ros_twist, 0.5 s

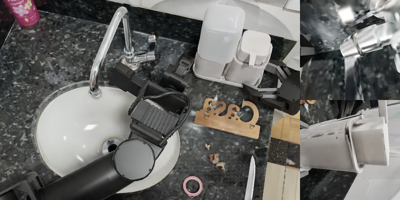R 554 -140 35, 40 83 -38, 90 -43 0, 69. L 555 23 26, 90 -17 -40, 38 -15 91, 0. Camera 164 13 750, 35 9 -93, 26 -97 0

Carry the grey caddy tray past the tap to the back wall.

right_twist: {linear: {x: 0.024, y: -0.004, z: -0.021}, angular: {x: 0.00, y: -0.01, z: 0.00}}
right_gripper: {position: 0.031}
left_twist: {linear: {x: 0.025, y: -0.003, z: -0.019}, angular: {x: 0.00, y: 0.00, z: 0.00}}
left_gripper: {position: 0.000}
